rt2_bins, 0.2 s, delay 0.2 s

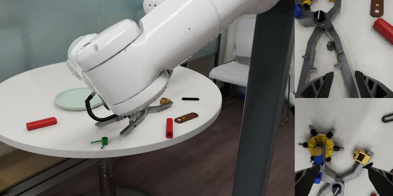R 398 -94 89, -4 9 -100, -96 -30 1, 76. L 351 119 46, 1 -55 -84, -99 11 -8, 32. Camera -180 770 465, 53 -75 -39, -82 -58 0

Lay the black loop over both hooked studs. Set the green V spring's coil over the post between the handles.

0 106 95 118 140 132 148 70 129 148 133 157 119 88 177
